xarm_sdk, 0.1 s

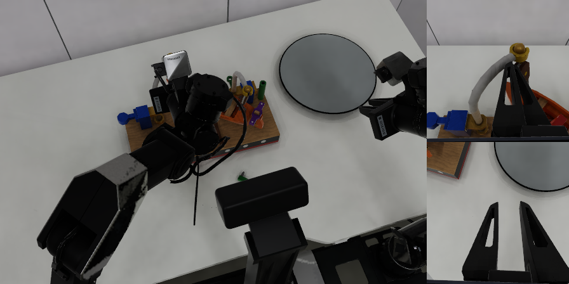R 231 -292 187, 68 18 -71, 26 -97 0, 22. L 414 32 180, 97 3 -26, 3 -100 2, 0. Camera -105 101 902, 43 -13 -89, -28 -96 0
right.set_servo_cartesian([230.9, -292.2, 187.2, -180.0, -44.8, 14.9])
right.set_gripper_position(194)
left.set_servo_cartesian([414.0, 31.7, 179.6, 176.6, -75.1, 5.2])
left.set_gripper_position(0)

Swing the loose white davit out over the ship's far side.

right.set_servo_cartesian([231.0, -292.0, 187.2, -180.0, -44.8, 15.0])
right.set_gripper_position(184)
left.set_servo_cartesian([424.8, 39.5, 177.5, 178.7, -74.7, 7.2])
